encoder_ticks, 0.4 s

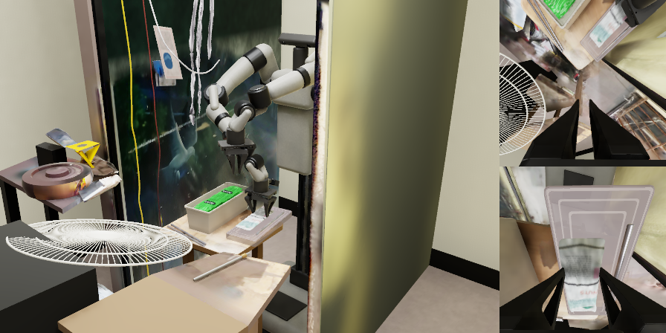R joints -59 9 -90 -85 -42 -22 -62, 318 83 40, 0 -1 -100, -19 98 -1, 55. L joints -92 28 -88 -56 12 -16 -74, 536 166 288, 0 1 -100, -83 56 0, 16. Camera 1645 1198 853, -71 -62 -34, -66 75 0
1372,2153,1019,1081,1566,1799,1341,55,999,2371,1042,1407,2182,1863,1209,16

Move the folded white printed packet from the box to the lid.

1374,2153,1017,1083,1562,1800,1348,14,997,2369,1043,1406,2180,1863,1210,16
